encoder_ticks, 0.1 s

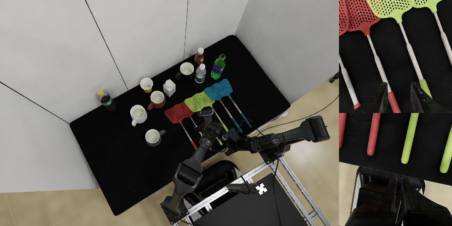R joints 72 75 -31 -20 38 74, 118 -105 103, 27 19 -95, 21 -97 -13, 4. L joints -60 113 -84 16 50 -48, 266 -51 110, 27 -14 -95, -34 -94 4, 25. Camera 85 254 1362, 26 -13 -96, -49 -87 -1
2866,2898,1695,1822,2478,2886,4,1363,3332,1097,2232,2617,1502,25

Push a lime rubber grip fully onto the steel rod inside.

2901,3074,1654,1771,2470,3098,4,1362,3536,850,2238,2735,1328,26
